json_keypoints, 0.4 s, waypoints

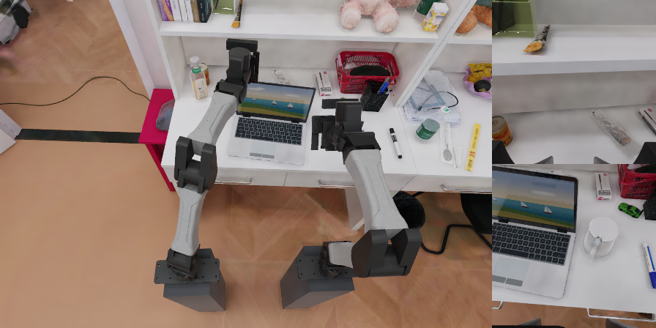R 336 -225 219, 72 -1 -70, -1 -100 1, 73. L 625 16 266, 95 -19 -26, -19 -98 2, 46. Camera -170 47 959, 51 -2 -86, -3 -100 0
{"right": {"points": [250.0, -223.1, 303.1, 336.2, -178.2, 218.8, 335.4, -270.8, 219.7]}, "left": {"points": [511.9, 39.4, 297.4, 619.0, -15.9, 266.6, 631.8, 48.6, 265.3]}}

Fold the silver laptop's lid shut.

{"right": {"points": [250.0, -223.1, 303.1, 336.1, -178.2, 218.7, 335.4, -270.9, 219.6]}, "left": {"points": [531.3, 29.7, 267.3, 637.6, -24.7, 232.6, 650.4, 39.9, 232.8]}}
